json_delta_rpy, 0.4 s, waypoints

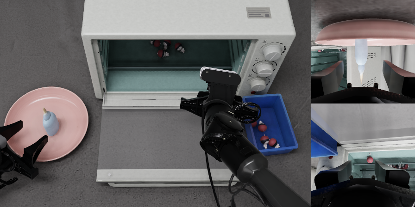R 456 -166 93, 73 -14 -67, 17 99 -3, 44. L 374 257 72, 79 -53 -31, 56 83 0, 65. Camera -2 -10 894, 48 -1 -87, -1 -100 1

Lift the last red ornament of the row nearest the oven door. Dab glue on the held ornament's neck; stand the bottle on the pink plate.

{"right": {"position": {"x": 46.9, "y": 8.6, "z": -9.3}, "rotation": {"roll": -1.0, "pitch": -9.7, "yaw": -2.7}}, "left": {"position": {"x": -0.1, "y": 0.3, "z": 0.1}, "rotation": {"roll": -0.1, "pitch": -0.1, "yaw": -0.1}, "grip": 0.74}}
